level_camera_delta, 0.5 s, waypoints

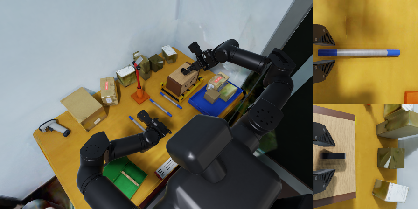R 200 841 848, -40 83 39, 70 0 71, 47. L -50 973 455, -24 94 24, 70 0 71, 30. Camera 1002, 0 83 56, 100 0 0

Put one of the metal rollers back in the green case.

R504470461501499501483 L499511500500499500470
